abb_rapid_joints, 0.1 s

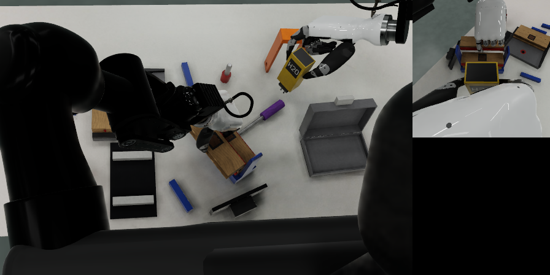R joints 75 -37 0 63 -74 24 32, 434 -120 221, -44 62 -65, 81 58 0, 39, tips -36 115 223, -30 170 204, -40 120 159, -60 125 150, -80 130 142. L joints -100 13 39 -97 77 2 11, 331 30 96, -27 -7 -96, 56 -82 -10, 47, tips 36 112 225, 30 176 207, 41 123 159, 61 128 151, 82 134 144. Camera 5 181 879, 39 -16 -91, -6 -99 14
T_ROB_R: MoveAbsJ [74.7,-37.2,0.3,62.6,-73.7,23.7,32.1], vmax, fine, tool0;
T_ROB_R: g_MoveTo 38.8;
T_ROB_R: Set_thumb [-36.0,115.3,223.0];
T_ROB_R: Set_index [-29.6,170.3,204.5];
T_ROB_R: Set_middle [-39.6,120.0,158.6];
T_ROB_R: Set_ring [-60.1,125.1,150.1];
T_ROB_R: Set_little [-80.3,130.0,142.2];
T_ROB_L: MoveAbsJ [-100.2,12.6,39.0,-97.1,77.2,2.2,11.0], vmax, fine, tool0;
T_ROB_L: g_MoveTo 47.0;
T_ROB_L: Set_thumb [35.8,111.9,225.2];
T_ROB_L: Set_index [29.9,175.6,207.1];
T_ROB_L: Set_middle [40.9,122.6,159.0];
T_ROB_L: Set_ring [61.3,127.7,150.8];
T_ROB_L: Set_little [81.6,134.4,144.4];

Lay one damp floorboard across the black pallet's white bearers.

T_ROB_R: g_MoveTo 0.0;
T_ROB_R: Set_thumb [-35.9,114.8,223.1];
T_ROB_R: Set_index [-29.7,169.9,204.5];
T_ROB_R: Set_little [-80.2,129.9,142.1];
T_ROB_L: MoveAbsJ [-100.2,12.9,39.3,-97.2,77.4,2.4,11.1], vmax, fine, tool0;
T_ROB_L: g_MoveTo 0.0;
T_ROB_L: Set_thumb [35.8,111.8,225.2];
